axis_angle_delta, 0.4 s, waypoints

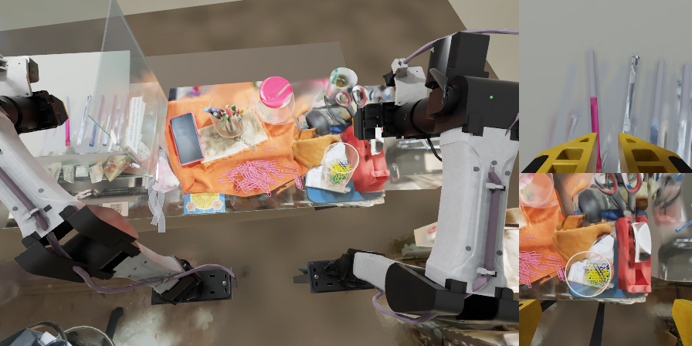R 280 -254 315, 46 1 -89, 1 -100 -1, 94. L 355 441 321, 58 9 -81, 15 -99 0, 13. Camera -9 23 798, 38 -2 -93, -7 -100 -1

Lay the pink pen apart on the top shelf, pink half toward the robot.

right position: 0.0 0.0 0.0; rotation: -0.39 -0.70 0.60 0.1
left position: 0.1 0.9 0.7; rotation: -0.08 0.42 0.90 4.6; gripper: 7.0
